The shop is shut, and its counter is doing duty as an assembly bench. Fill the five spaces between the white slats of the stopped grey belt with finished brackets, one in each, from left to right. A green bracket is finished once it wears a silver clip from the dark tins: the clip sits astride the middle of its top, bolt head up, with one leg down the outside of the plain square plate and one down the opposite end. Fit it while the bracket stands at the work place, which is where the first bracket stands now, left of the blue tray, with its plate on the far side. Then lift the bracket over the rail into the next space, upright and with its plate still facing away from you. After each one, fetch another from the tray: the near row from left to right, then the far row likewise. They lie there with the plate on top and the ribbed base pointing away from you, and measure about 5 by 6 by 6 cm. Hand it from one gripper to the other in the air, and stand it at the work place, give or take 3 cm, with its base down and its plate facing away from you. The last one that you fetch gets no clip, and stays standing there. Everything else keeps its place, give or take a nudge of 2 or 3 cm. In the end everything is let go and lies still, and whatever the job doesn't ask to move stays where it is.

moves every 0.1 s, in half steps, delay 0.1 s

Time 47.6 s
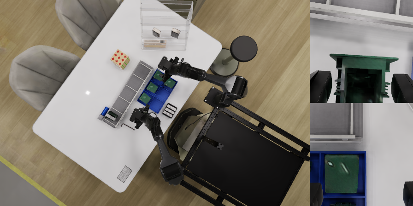C587 R513760313460588525551498586069 L472780246453586522544501590050

L488484493498504508490
L488484493498504508490
L488484493498504508490
L488484493498504508490
L489488495497504507490
L493494497
hold
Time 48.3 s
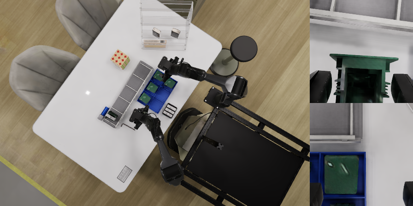C587 R513760313460588525551498586069 L471778245451584522545502589050

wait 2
L504518495498498497490
L508538494497494492490
L511550491498492489490
L512556492498492489490
L508548494499494491490
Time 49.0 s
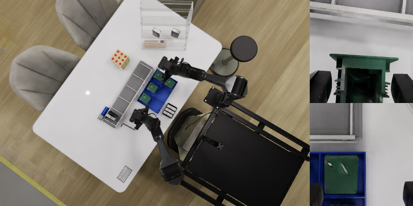C587 R513760313460588525551498586069 L471782244453586521544503590050

L503540498498496494490
L502532499
L502532499
L502524499
L502518499
